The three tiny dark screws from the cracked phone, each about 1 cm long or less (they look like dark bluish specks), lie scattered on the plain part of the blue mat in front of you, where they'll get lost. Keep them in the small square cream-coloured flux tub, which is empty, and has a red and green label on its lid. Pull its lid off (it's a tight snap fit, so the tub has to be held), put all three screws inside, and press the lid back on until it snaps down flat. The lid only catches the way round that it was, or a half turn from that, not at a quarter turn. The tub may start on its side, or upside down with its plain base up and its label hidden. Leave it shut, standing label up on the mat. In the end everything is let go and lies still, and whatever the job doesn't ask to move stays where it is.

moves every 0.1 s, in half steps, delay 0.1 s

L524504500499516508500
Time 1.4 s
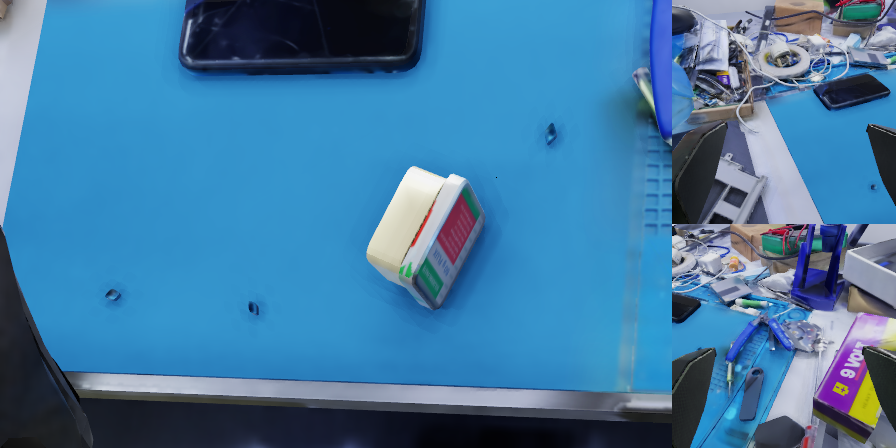C564 R526635308471527592596504529082e511645242 L391637322547526584587498451082e394649257

L548510500495532514500
L572514500494550525500
L584516501492558527500e458470499
L590518499492562529500e450464506
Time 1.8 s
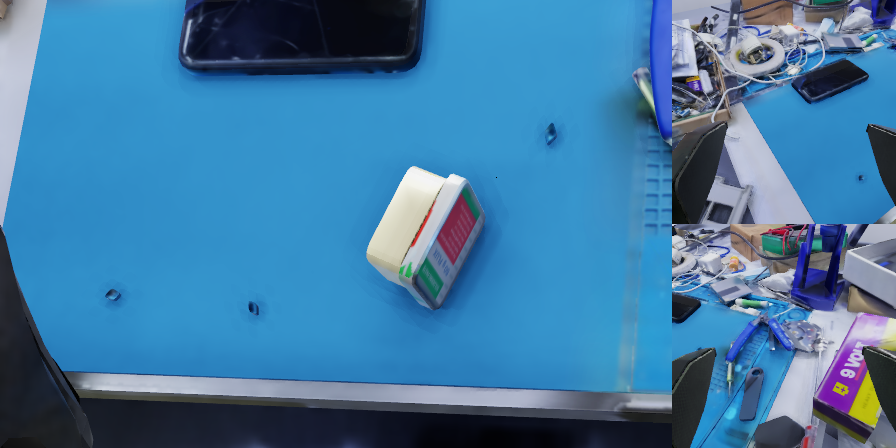C564 R526635308471527592596504529082e511645242 L401639322562535570573506432082e391647258

L594518498492564527500
L592516498492564525500
L590518499492562527500
L588520497492562527500e465450563
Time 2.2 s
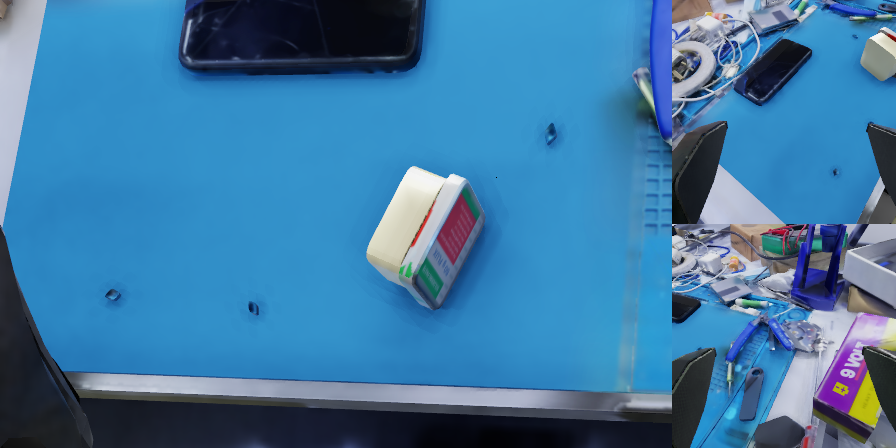C564 R526635308471527592596504529082e511645242 L419642322577552538537513408082e383639266

L588524495490562527500e472442571
L588524495490562527500
L592526496488560525500
L592534494488560527500
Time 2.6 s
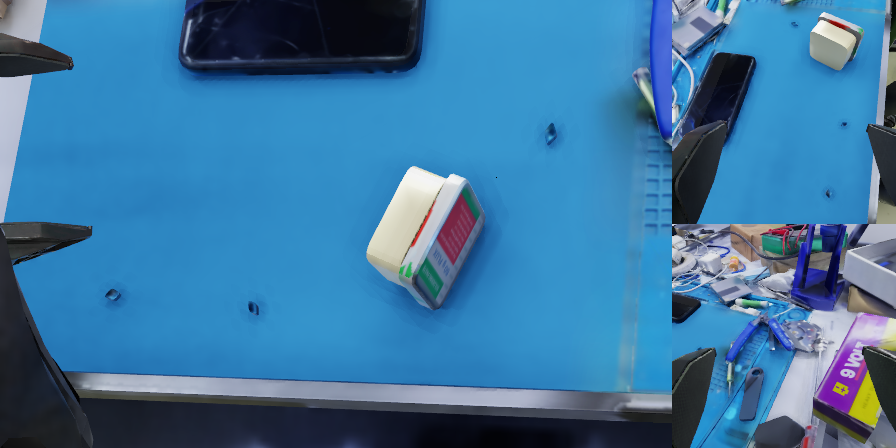C564 R526635308471527592596504529082e511645242 L434644322577563510502513401082e383632279

L590542495487560531500
L590548495489558533500e564464597
L590550497489556533500e582464592
L568544496490544527500
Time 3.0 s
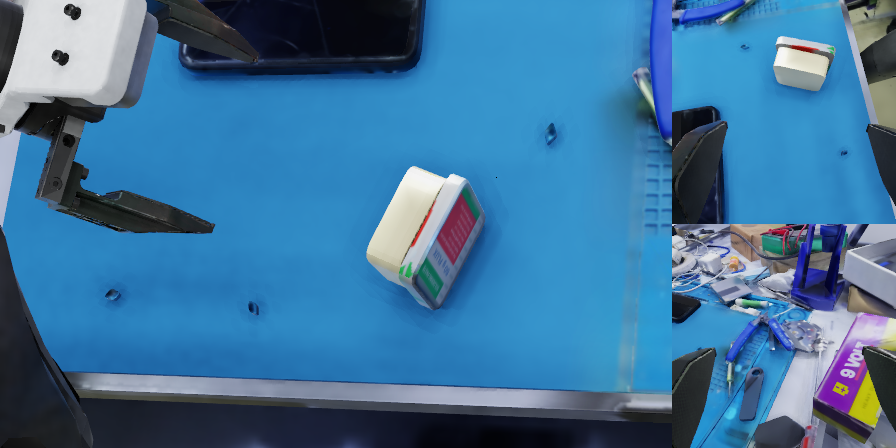C564 R526635308471527592596504529082e511645242 L451650322563575481465506407082e392627295

L552534498492532521500
L521516506499514512500
L509502509502506504500
L501494510
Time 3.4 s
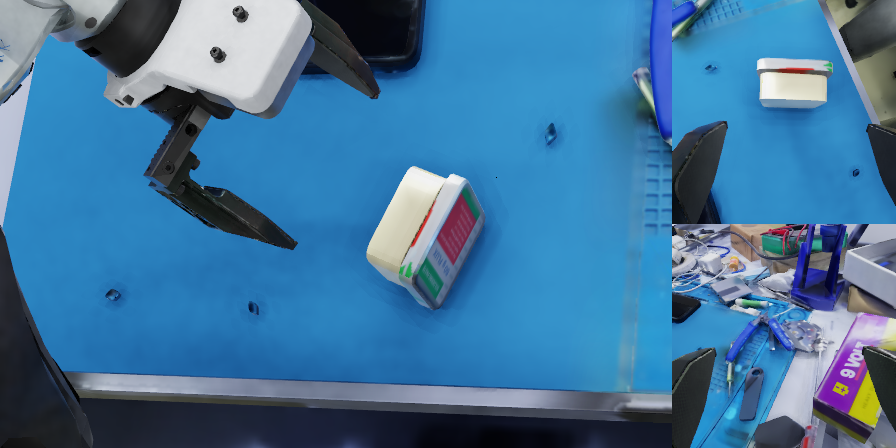C564 R526635308471527592596504529082e511645242 L458655320552579468452497413082e401625302

L503488510
L503488508e498486504
L503486508
L502490506
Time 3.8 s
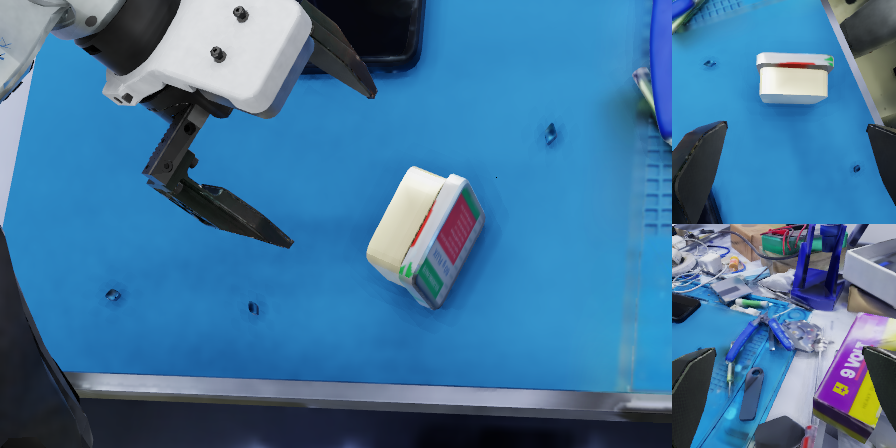C564 R526635308471527592596504529082e511645242 L457655320552580468451497413082e401624302

L504494504
L502494504
L502494502
L502496502
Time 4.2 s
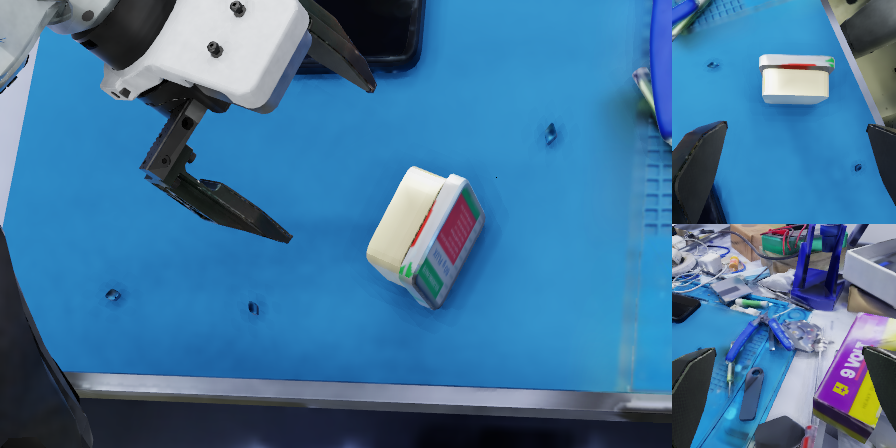C564 R526635308471527592596504529082e511645242 L458654321552579469451498413082e401624302

hold
hold
hold
hold
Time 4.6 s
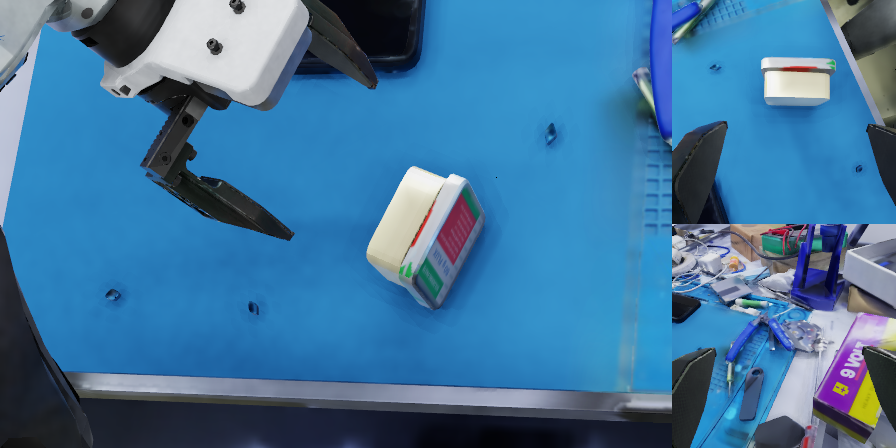C564 R526635308471527592596504529082e511645242 L458654321552579469451499413082e401624302

L507518493
L517534489
L526552480
Re508492481 L528558478
Re510490477 L524554480e510514497
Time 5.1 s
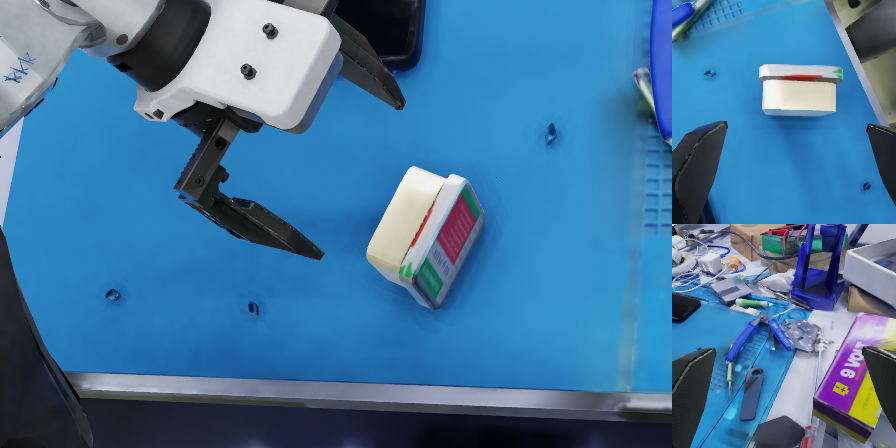C564 R527635308472528592596504528082e511644242 L462661318553579469452499413082e402627302

R496496500 L523548482e508510499
R498496502 L519542482
L519538484
L511526487
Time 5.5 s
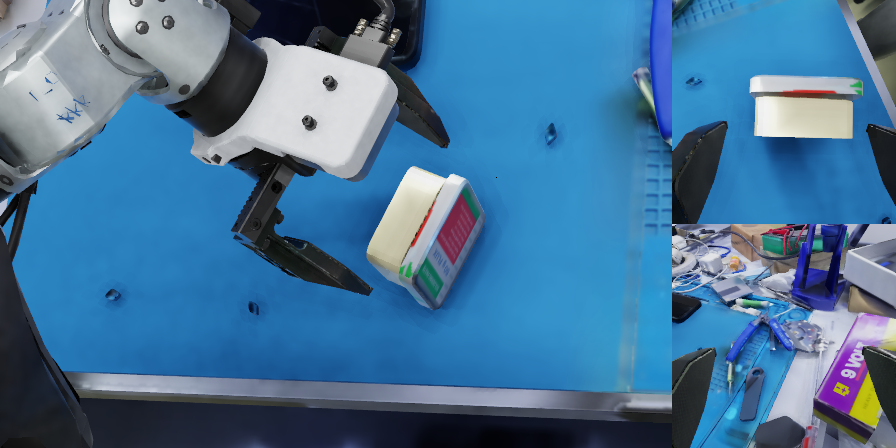C564 R526635308470527592595504530082e512644240 L465667316553579470451499413082e404628302

L503516494
L500508496
L500508496
L502506496502502500460
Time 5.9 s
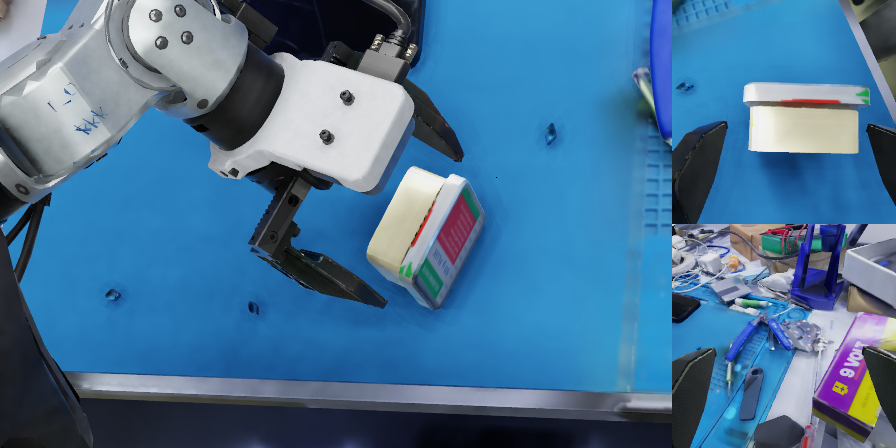C564 R526635308471527592596504529082e512643240 L466668316553579470452499412082e405629301

L502506496500502500460
L500504496500502500460
L500502496500502500460
L500502498500502500460
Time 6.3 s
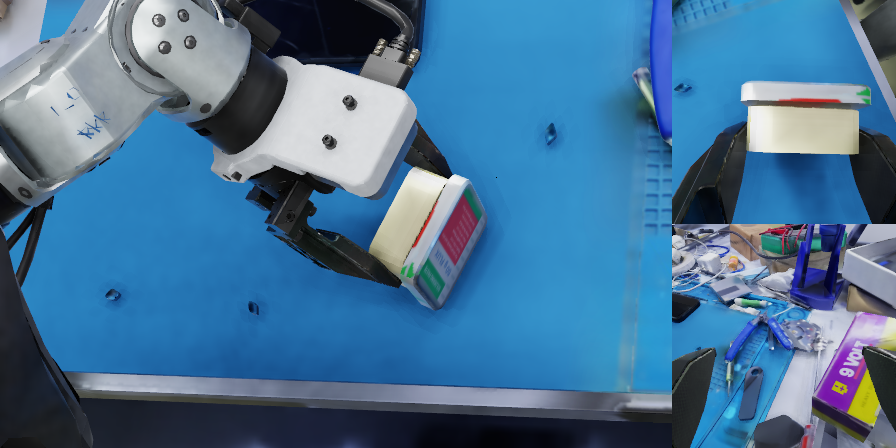C564 R526635308471527592596504529082e512643240 L466669316553579470451499413055e405629301

L500502498500500502460
R472502504502486502500 L498478498498498494490
R444506507504470504500 L496452498495496486490
R406510510509450507500e497500492 L494428500487492467490
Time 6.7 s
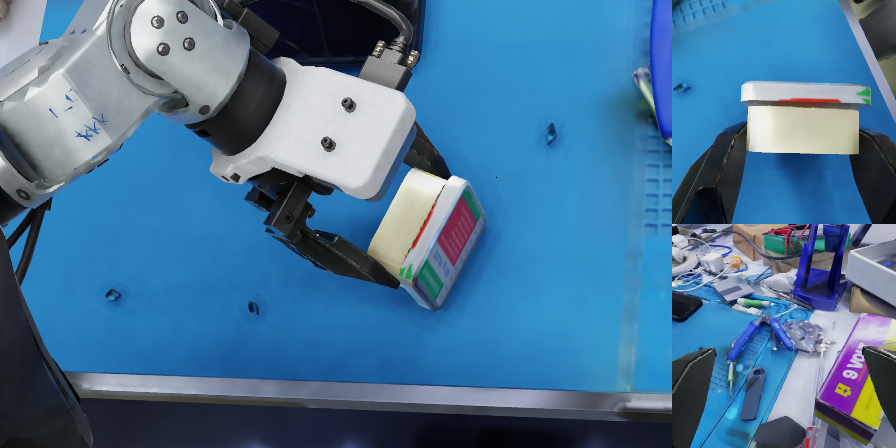C564 R523635308465527590594504535082e512643240 L465667316554578470452500412055e403630300

R382512510511438509500e498500496 L494416500482488451490
R366512511513430511500 L494430502477486440490
R364512511513428511500 L496440504478486434490
R364512509513428511500 L495450508478484432490
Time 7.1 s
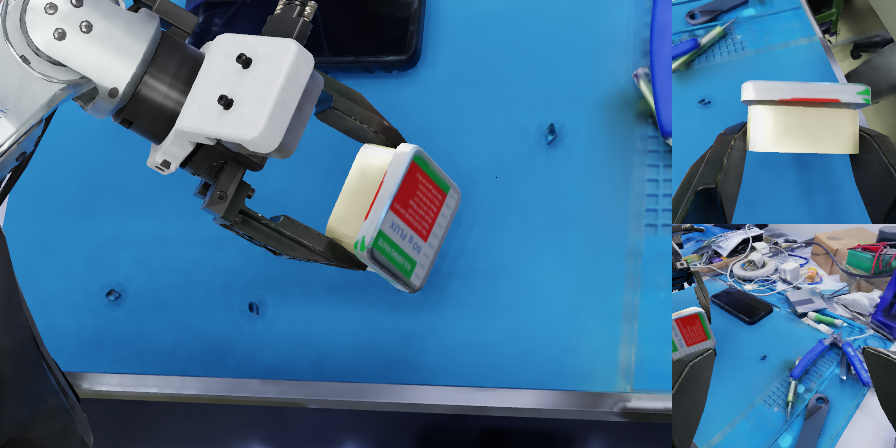C564 R502638311432518571573505568082e512644242 L464658315577554466460500409055e397633295

R366516507511428511500e508502544 L489450511480482431490
R368518509511432509500e508500551 L487450511480482431490
R368516509509434509500 L487452511480482431490
R393508511509450509500 L487458513483482439490
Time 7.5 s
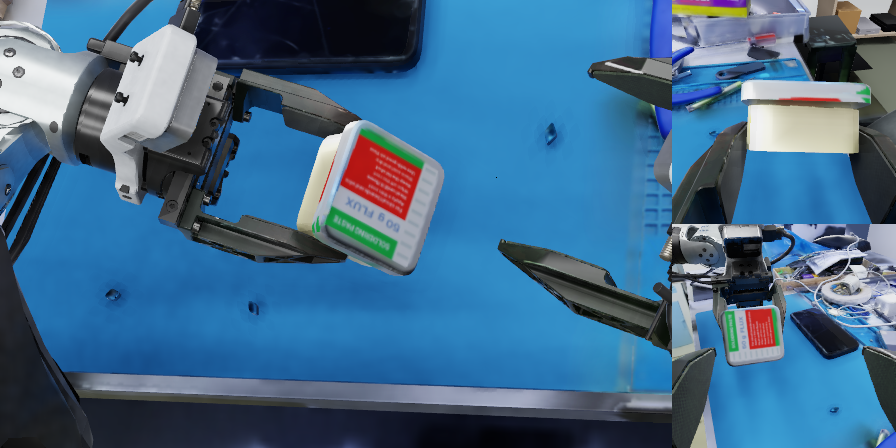C564 R478640313407509535536502593082e512645251 L461651316595512471471499404055e396640287

R420508509504464506500 L487462511485484445490
R458508503502482502500e504494524 L491472509491490467490
R480504502500492500500e511492509 L493482507497496482490
R492496499 L494490504
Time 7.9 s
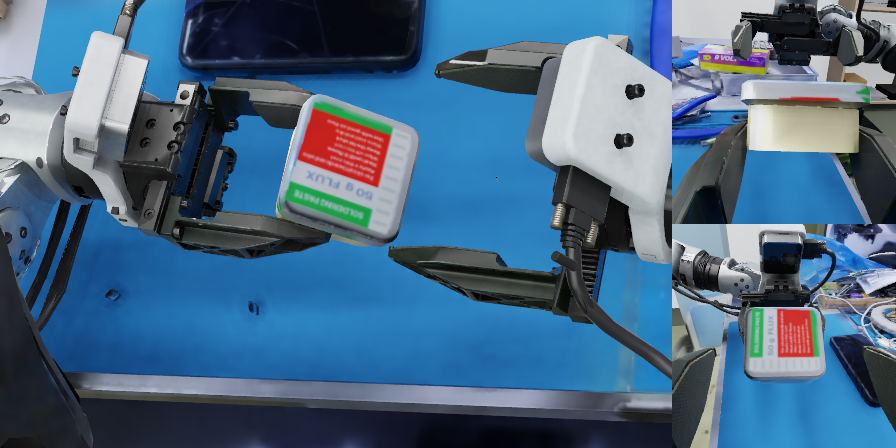C564 R471642314403509524525502597082e511645256 L460648317597494476476498403055e397644284

R492492501 L496492502
R496492502 L500490502
R496492500 L500490502
R498494500 L500492502
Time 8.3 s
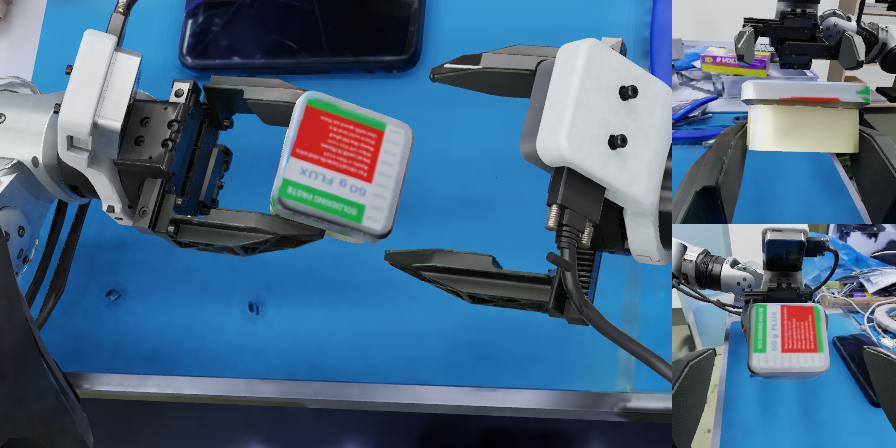C564 R470641314403508524524502597082e512644256 L460648317597492477476498403055e397644284

R498494500 L500494502
hold
hold
hold
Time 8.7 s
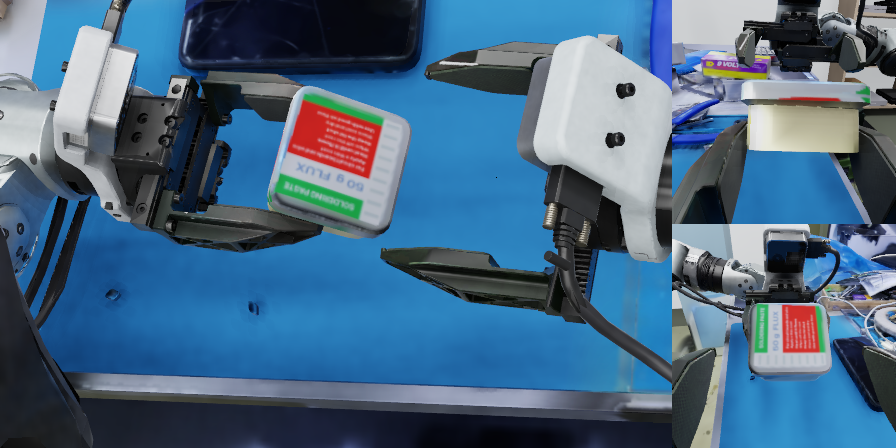C564 R470641314403508524524502597082e511644257 L460647317597492476476499403055e397644284

hold
R482506505
R467512511
R455518512498502500500
R455520512
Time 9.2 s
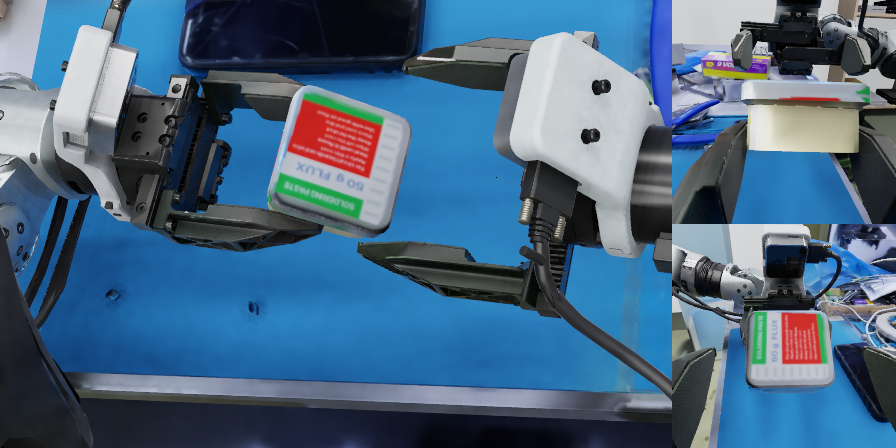C564 R465641315403506524524502597082e510645258 L460647317597492476476499403055e397643284

R459518511e495500508
R463514509e499498510
R476510504
R486504499
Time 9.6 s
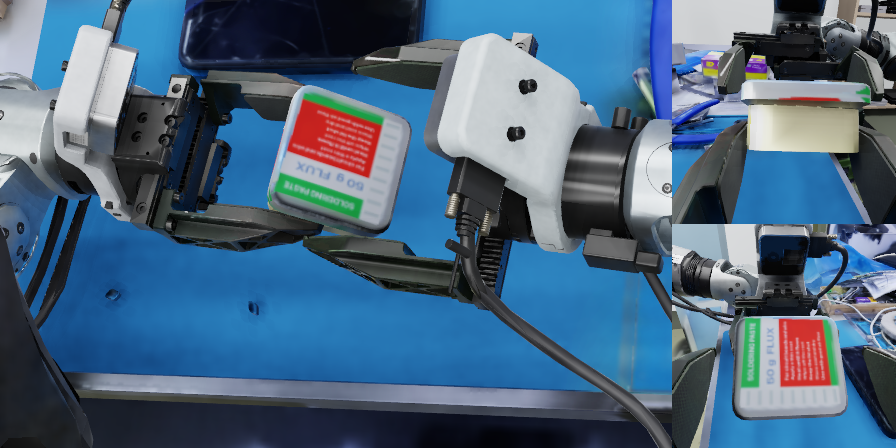C564 R459643317403507525525503597082e509646259 L460647317597492476476499403055e397643284

R496504498
hold
R498502500500500500460
R498502500500500498460
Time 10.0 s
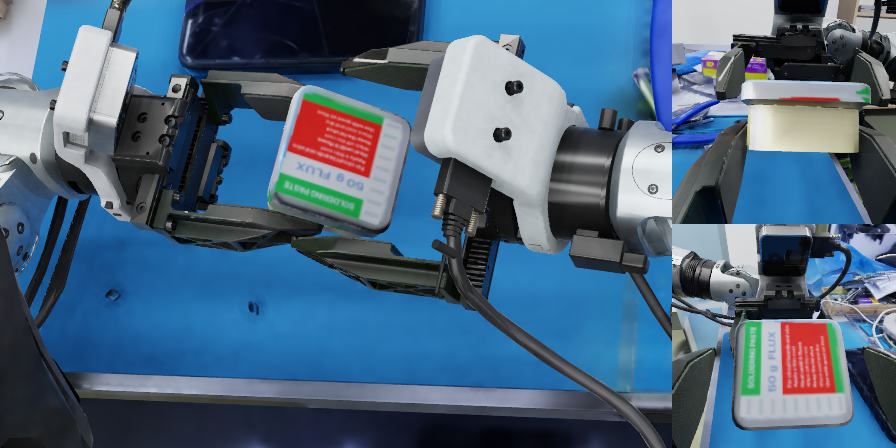C564 R459644317403507525525503597068e508646259 L460647317597492476476499403055e397643284

R500502500500500498460
R500502500500500498460
R500502500500500500460
R500502500500500500460
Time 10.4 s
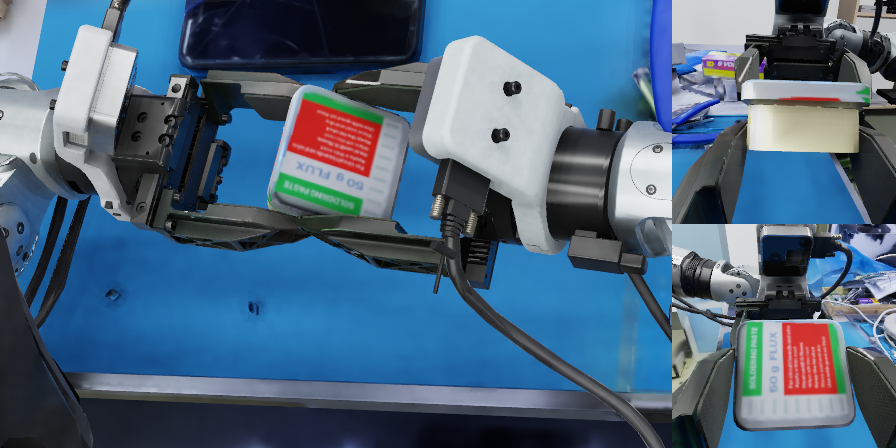C564 R459644317403507525525502597060e508646259 L460647317597492477476499403055e397643284

hold
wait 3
L500500498500500500528
L500500498500500500528
L500500498500500500524
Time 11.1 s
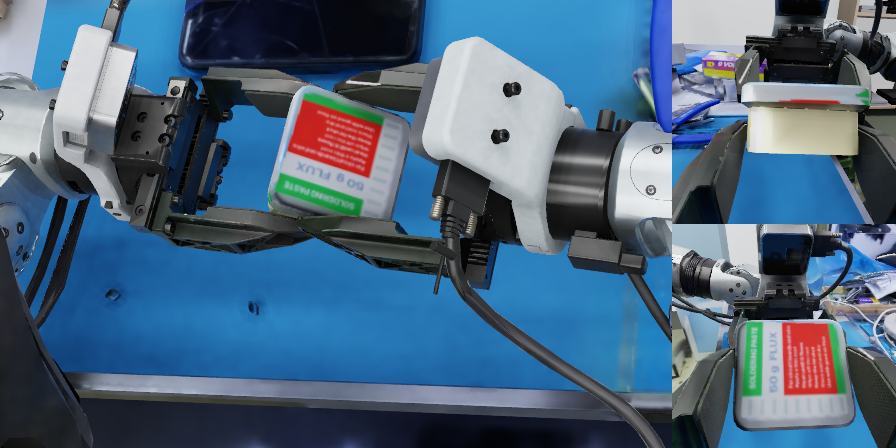C564 R459644317403507525525503597060e508646259 L460647317597492476476499403076e397643284

L500502500500500502506
hold
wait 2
L472506506
L445506513
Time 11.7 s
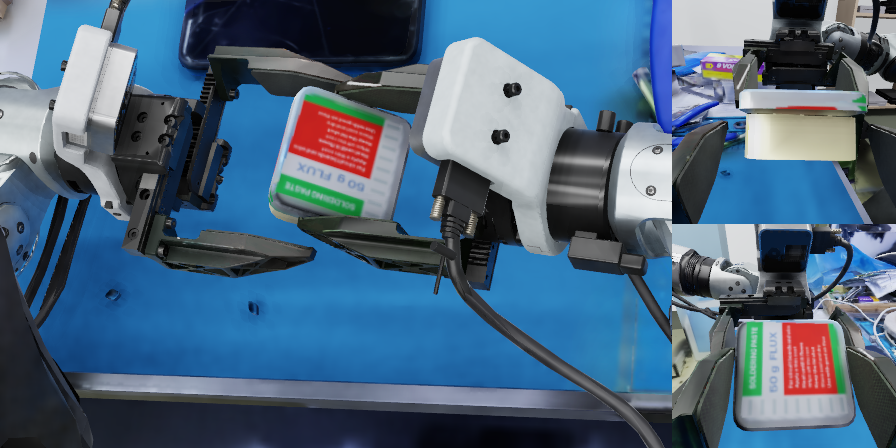C564 R459644317403507525525503597060e508646259 L459647317597492475475499403081e397643284

L431506520
L435502519
R496522502499494482490 L459522515503492516500
R492546505495488462490 L475542510507484534500
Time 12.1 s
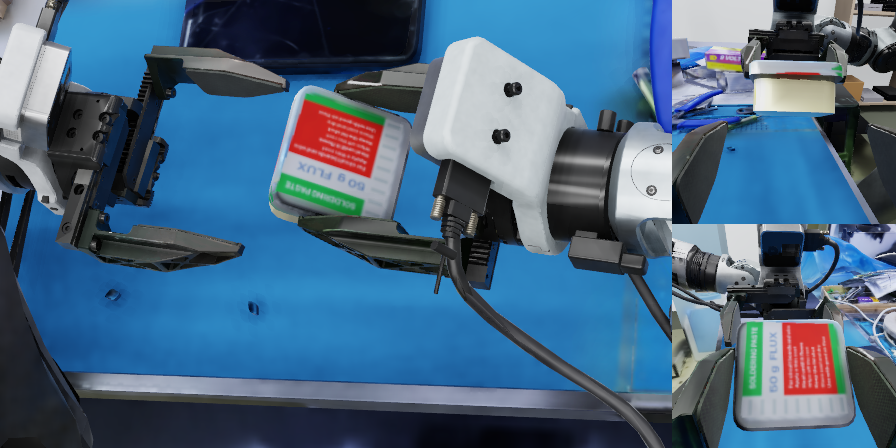C564 R459644317403509524525502597060e509645261 L449649320597494476476499403081e394641284

R491574507491484445490 L488564505510482551500e455472486
R491588509487484437490 L494572500509482559500e457468488
R493590509487486439490 L496568500506484554500
R497588506487486443490 L500558498506486546500
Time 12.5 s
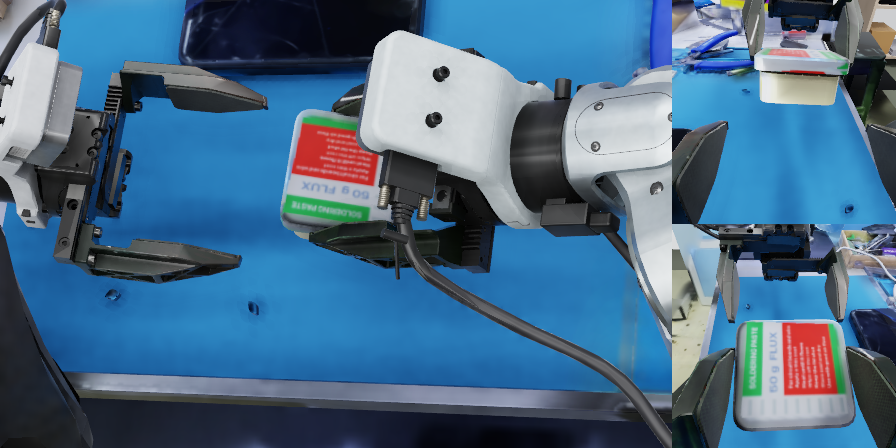C564 R456657319411545513514500599060e510642268 L447660320595529489489499401081e387637283

R500574504491492461490 L498538500504492528500
R504560502494496474490 L496520500501496514500
R506546501499500488490 L496510500
R504538504501500494490 L498506500
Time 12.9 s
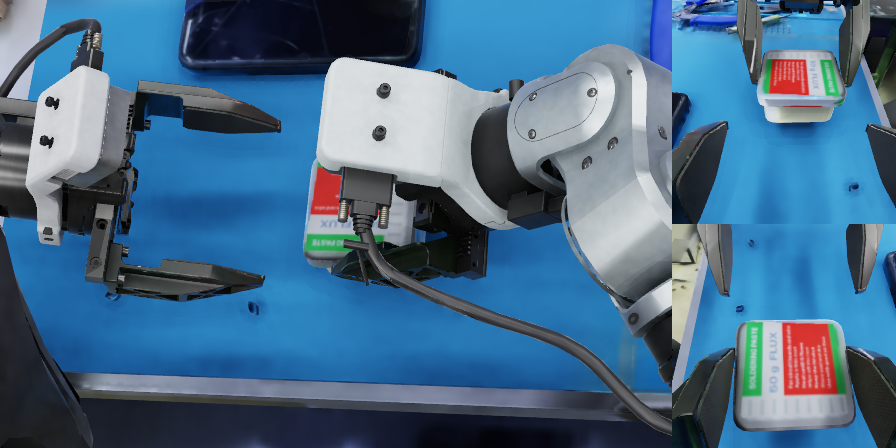C564 R456667318418556507510503599060e510640272 L447664320592537491491499400081e386635282

R502524506 L498504500
R502512506 L498504500
R502504504 L498504500
R504502504
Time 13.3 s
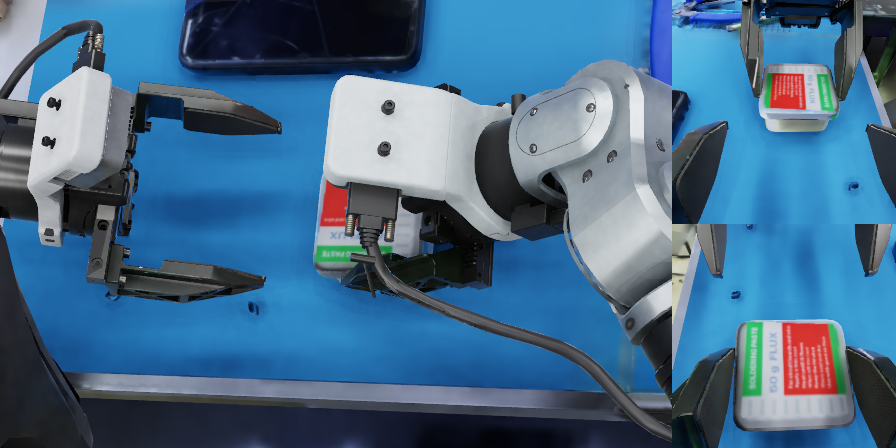C564 R456669319418557507510502599060e509641271 L447664320592538491491499400081e386635282

R504502504
R504502504
R502502504
R502502504
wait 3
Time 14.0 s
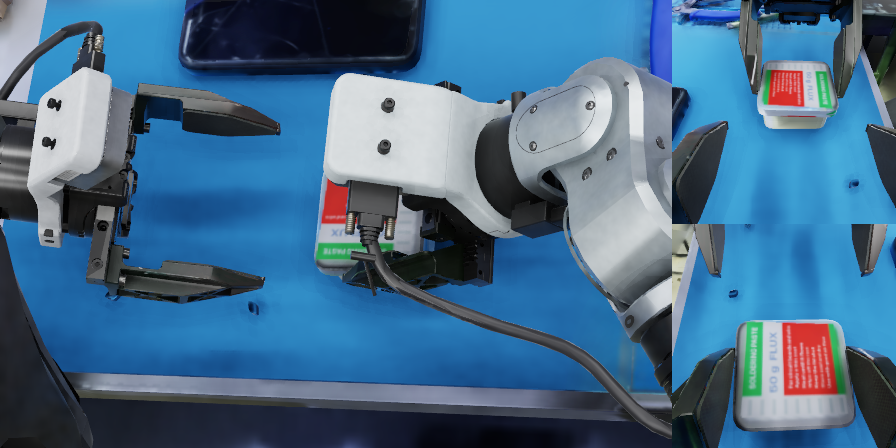C564 R456669319418557508511502599060e509641272 L447664320592538492491499400081e387637282

L512518497
L522536496
L532548495
L534550495
L534538497
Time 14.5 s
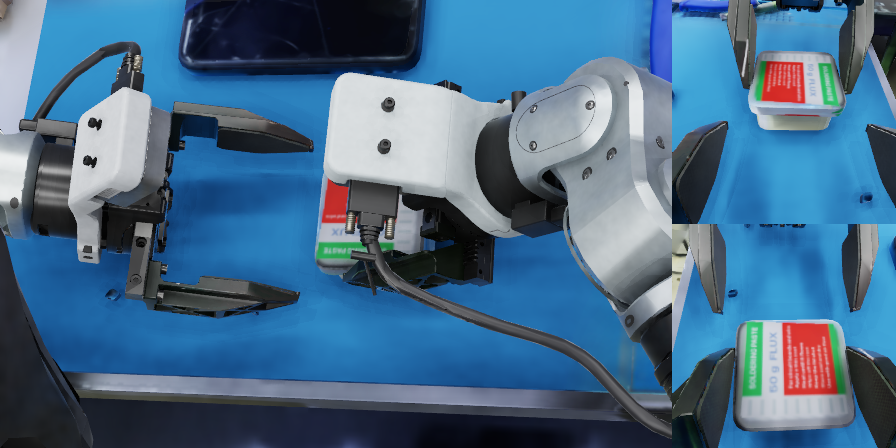C564 R456669319418557508511502599060e509641272 L452672319592538492492498400081e390640282

L534530497
L522516500
L512506499
L502504500
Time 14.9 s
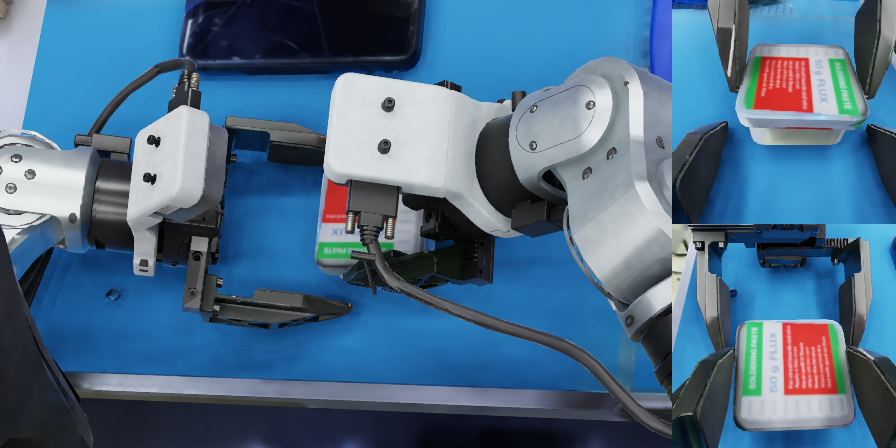C564 R456669319418557508511502599060e509641272 L456674319592537492492499400081e393642283

hold
L502504498500500502460
L502504498500500502460
L502502496498502502460
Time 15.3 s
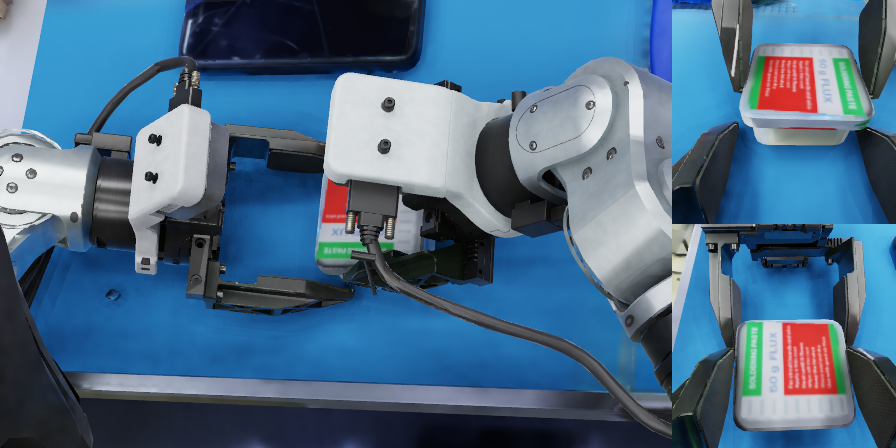C564 R456669320419557509511501599060e509641272 L456674320592538494493500400054e393642283

L500502496498502500460
L500502496498502500460
L500502496498500500460
hold
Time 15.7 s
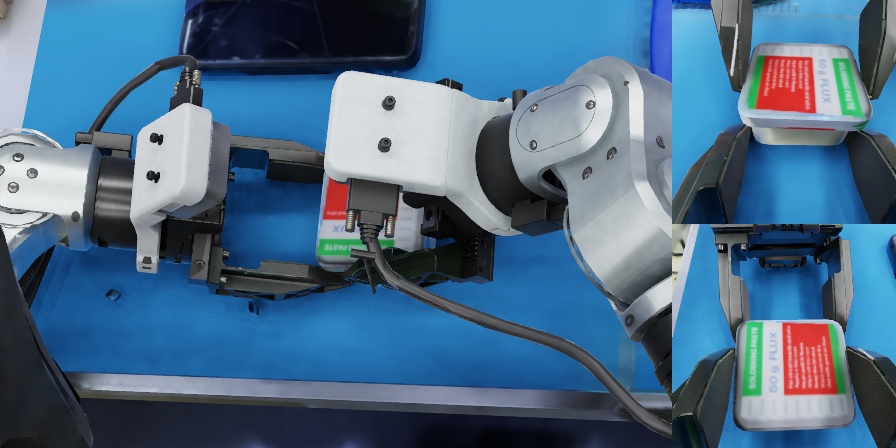C564 R456669320419557509511501599060e509641272 L456674320592538493493500400054e393642283

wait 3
R496490500 L498512494
R492478503 L493522493
R488468505 L494520495
R487460509 L494520497
R489454509506498503490 L494520497499498506490
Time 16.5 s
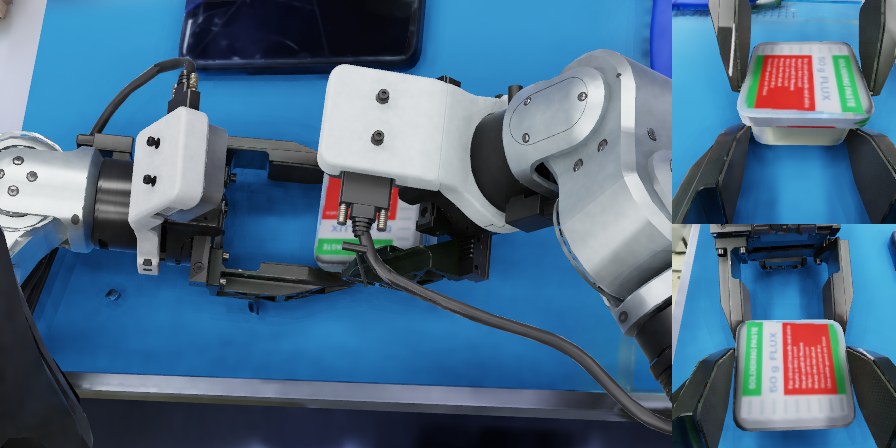C564 R456668319421560507513505599060e509640273 L456674320593535493491502400054e394642283

R491446507509496507490 L492520499497498506490
R489450507511494509490 L494510500497498506490
R494474504506498505490 L496500502497498506490
R496486502 L496500502497496506490
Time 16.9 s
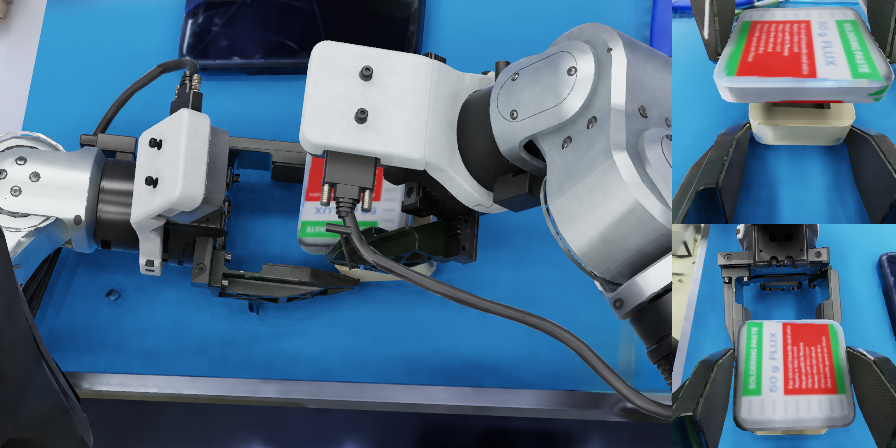C564 R456663320419559508512503599060e510639274 L456674320593536492491501400054e394642283

R496486504 L496500502
R496488502 L496500504
R496490502 L496502504
R496492502 L496502504
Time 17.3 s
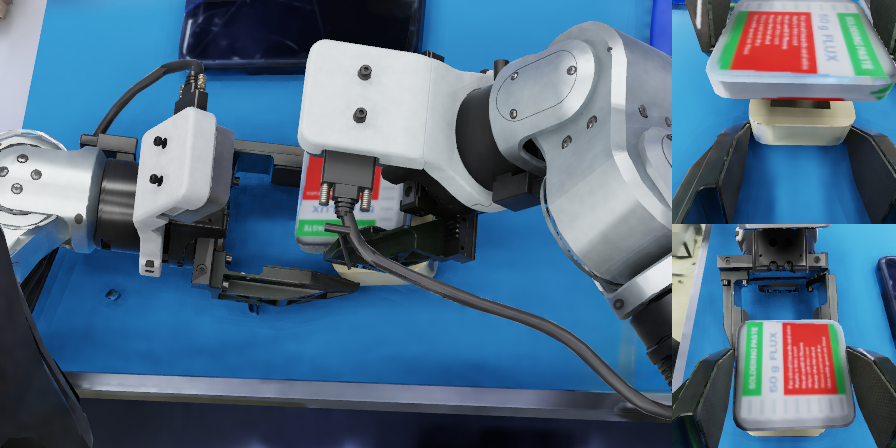C564 R455662320419558508511502599060e510639274 L456674319592537492491500400054e393642283

R498494502 L496502504
R498496502 L496502504
L496502504
L496502502
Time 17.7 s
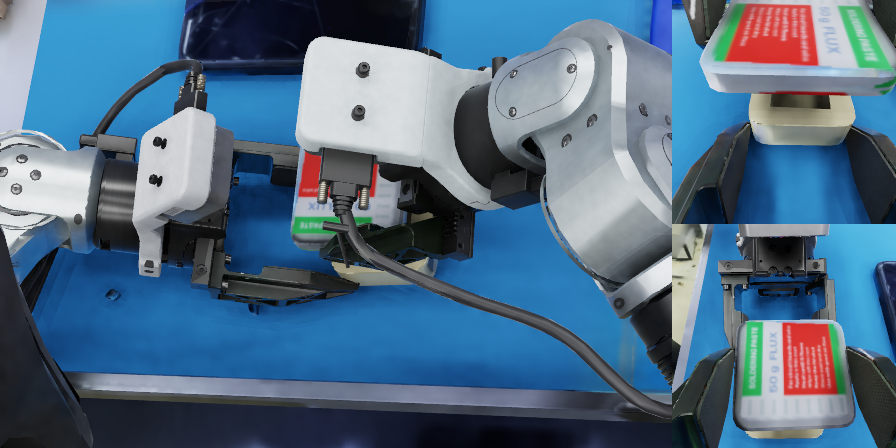C564 R455661320418557508511501599060e510639274 L456674319592537492491500400054e393642283

L496502502
hold
hold
hold
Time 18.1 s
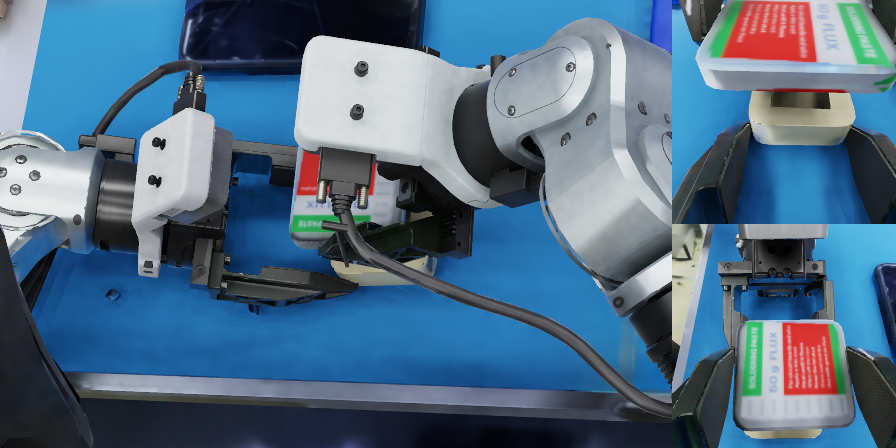C564 R455661320418557508511501599060e510639274 L456674319592537492491500400054e393642283

R522498498 L500500502500500502517
R542496495 L500500502500500502517
R576494492498504500490 L492478503500500500515
R596490490498506500490 L484454503
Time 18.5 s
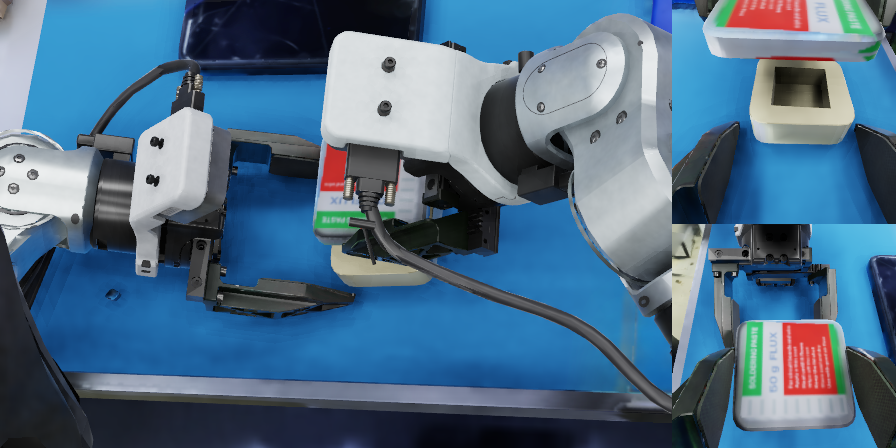C564 R462661320419558509512501599060e513638271 L455674319592539491491499400069e391640282

R616486490500506500490 L448442496503500510500
R624482492502506502490 L425434490507504517500
R616484492502506502490e550458470 L398448484508506529460
R606484493502506502490e544456478 L390462481509508533460
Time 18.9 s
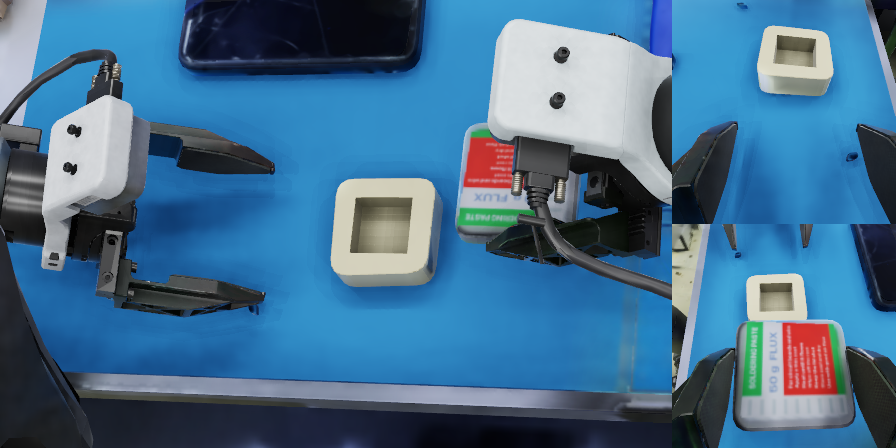C564 R482659318420558512515501599060e521634266 L439669318584553493494497400057e382631279

R580488493 L390472483509508533466
R553494492 L397476486510508529485
R532498495 L429484492509508515494e484476477
R520500498e514478495 L454494498508506503500e495500484
